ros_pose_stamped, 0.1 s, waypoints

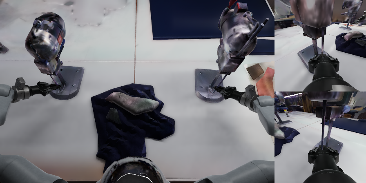R 605 -498 99, 68 47 -56, 57 -82 1, 9. L 615 451 91, 52 -64 -56, -78 -63 0, 9. Camera 5 0 1101, 49 -2 -87, -1 -100 2
right_pose: {position: {x: 0.6055, y: -0.4983, z: 0.0994}, orientation: {x: -0.840, y: -0.267, z: -0.450, w: 0.139}}
right_gripper: {position: 0.0091}
left_pose: {position: {x: 0.6155, y: 0.4510, z: 0.0911}, orientation: {x: 0.798, y: -0.381, z: 0.422, w: 0.200}}
left_gripper: {position: 0.0092}

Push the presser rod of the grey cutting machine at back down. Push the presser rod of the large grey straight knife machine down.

right_pose: {position: {x: 0.6026, y: -0.4993, z: 0.0902}, orientation: {x: -0.844, y: -0.270, z: -0.442, w: 0.139}}
right_gripper: {position: 0.0000}
left_pose: {position: {x: 0.6135, y: 0.4535, z: 0.0841}, orientation: {x: 0.801, y: -0.382, z: 0.417, w: 0.196}}
left_gripper: {position: 0.0003}
